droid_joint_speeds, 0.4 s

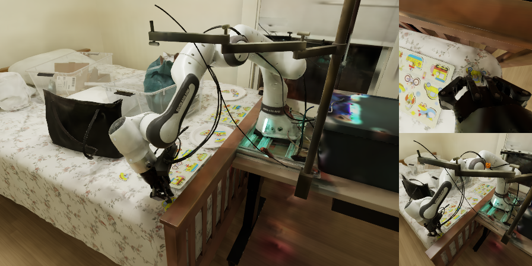R joints 55 62 16 -71 -1 111 48, 211 611 33, -35 -23 -91, -33 94 -11, 28. Camera -228 1201 718, 41 -77 -49, -88 -47 0

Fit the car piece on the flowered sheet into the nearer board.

[0.00, 0.00, 0.00, 0.01, -0.01, -0.01, 0.00, 0.69]
